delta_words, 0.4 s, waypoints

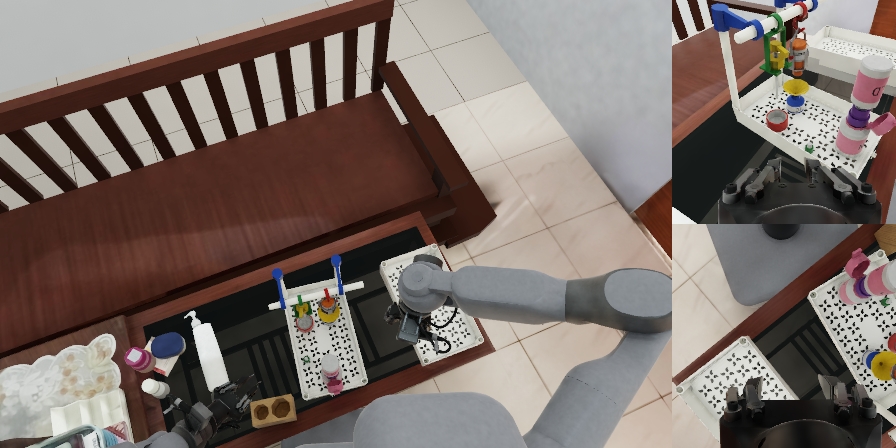R 156 1173 297, 0 100 0, -96 0 28, 62. L -221 1268 185, 47 64 61, 79 0 -61, 25. Camera 1461, -1 90 44, 100 1 0

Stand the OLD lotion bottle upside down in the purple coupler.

done
